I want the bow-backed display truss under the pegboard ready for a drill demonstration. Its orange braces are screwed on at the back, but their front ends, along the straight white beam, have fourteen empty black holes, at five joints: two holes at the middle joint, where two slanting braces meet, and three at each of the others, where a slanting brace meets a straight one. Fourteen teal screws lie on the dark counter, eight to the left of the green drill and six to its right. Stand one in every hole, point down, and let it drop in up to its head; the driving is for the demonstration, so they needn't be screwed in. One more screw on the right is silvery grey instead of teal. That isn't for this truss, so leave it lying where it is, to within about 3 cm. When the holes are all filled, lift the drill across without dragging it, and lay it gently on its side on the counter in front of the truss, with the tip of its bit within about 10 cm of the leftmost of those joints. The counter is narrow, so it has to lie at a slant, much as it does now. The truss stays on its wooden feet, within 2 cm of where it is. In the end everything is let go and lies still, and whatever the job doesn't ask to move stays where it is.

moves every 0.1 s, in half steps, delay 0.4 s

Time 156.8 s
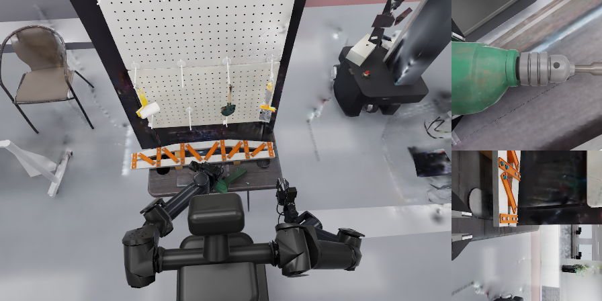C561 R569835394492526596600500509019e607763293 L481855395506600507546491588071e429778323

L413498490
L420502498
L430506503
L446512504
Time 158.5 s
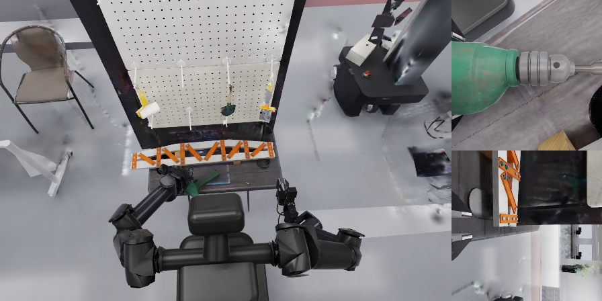C561 R569835394492526596600500509019e607763293 L445858393506600508546490588071e404775316

hold
hold
L500506500
L500512500
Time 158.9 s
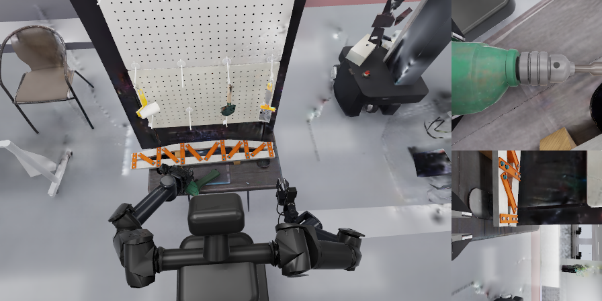C561 R569835394492526596600500509019e607763293 L445858393506599508546490588071e404775316

L500514500
L504512498
L504508500
L504506500
L504504500
L502506498
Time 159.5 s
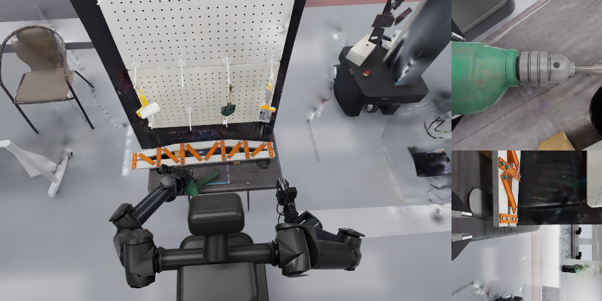C561 R569835394492526596600500509019e607763293 L445860393506599508546490588071e405775317

L502504498500500500530
L502504496500500500530
L502504496500500500527
L497510490498500502510
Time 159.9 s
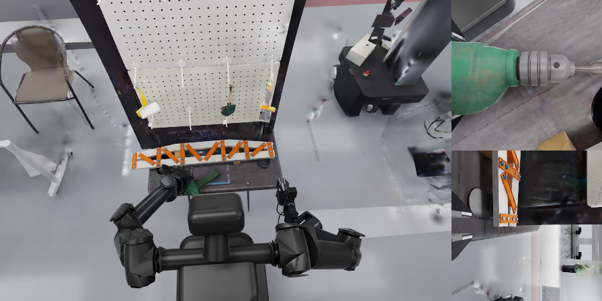C561 R569835394492526596600500509019e607763293 L445861393506599508546490588071e405775317

L497510490
L499506492
L500504496
hold
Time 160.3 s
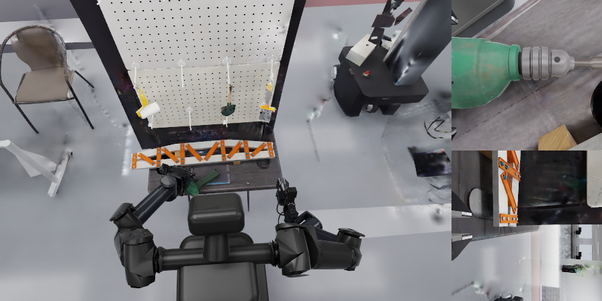C561 R569835394492526596600500509019e607763293 L445860394507599510546488588101e405775317

L498486498
L498468496
L494446498
L492432495
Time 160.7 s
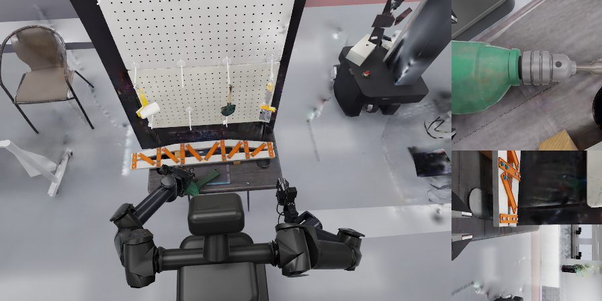C561 R569835394492526596600500509019e607763293 L445861393506599509546489588101e405775316

L488422477
L485418457
L475440432
L468462419
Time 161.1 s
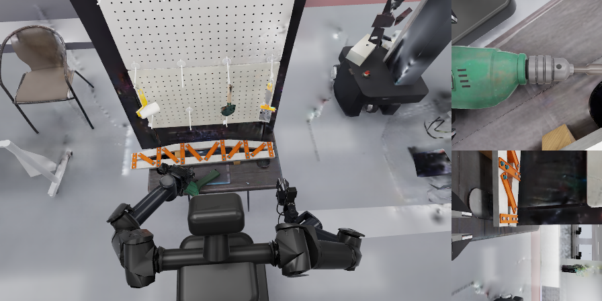C561 R569835394492526596600500509019e607763293 L445851392506599508546490588101e400774314

L462474409
L462474409e432458443
L469480428e443456460
L474486446
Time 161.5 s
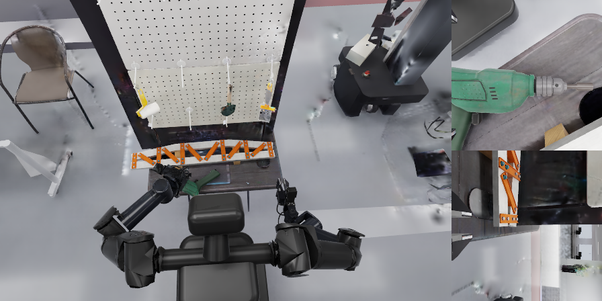C561 R569835394492526596600500509019e607763293 L442838380507599509546489588101e390771306

L488494471
L495498490
hold
hold
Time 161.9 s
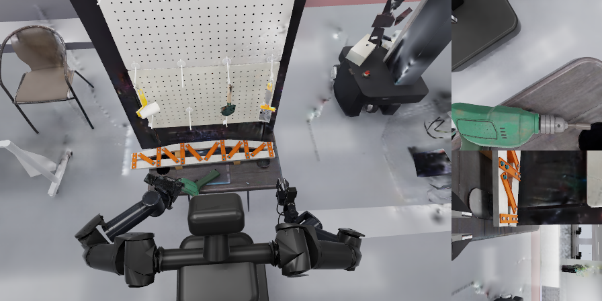C561 R569835394492526596600500509019e607763293 L436834366506599509546489588101e380765297

hold
hold
hold
hold
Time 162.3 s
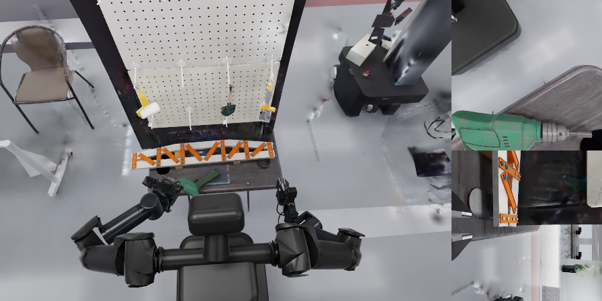C561 R569835394492526596600500509019e607763293 L436834364506599509546489588101e378764295

hold
hold
hold
hold
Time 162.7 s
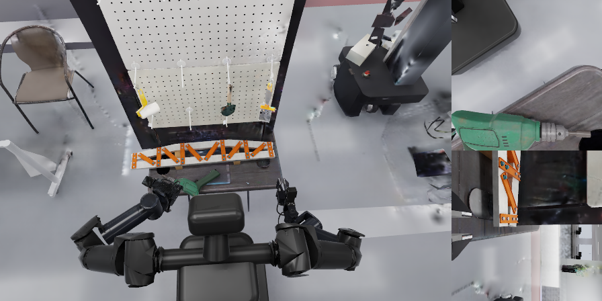C561 R569835394492526596600500509019e607763293 L435833364506599509546489588101e378764295

hold
hold
hold
hold
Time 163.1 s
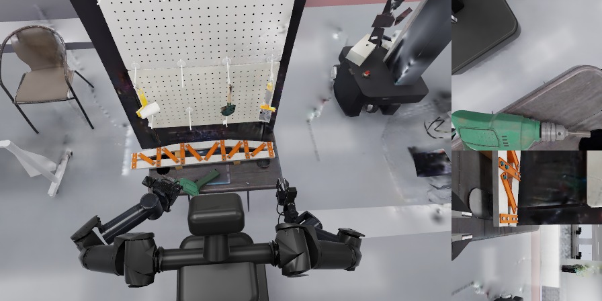C561 R569835394492526596600500509019e607763293 L435833364506599509546489588101e378764295

hold
hold
hold
hold
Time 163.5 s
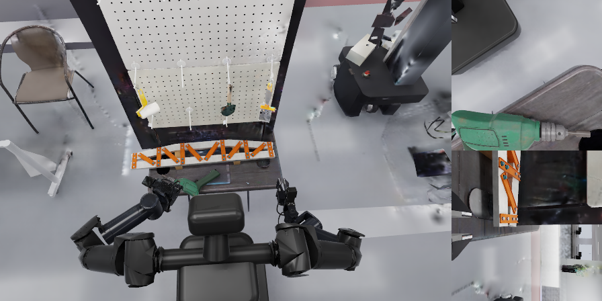C561 R569835394492526596600500509019e607763293 L435833364506599509546489588101e378764295

done
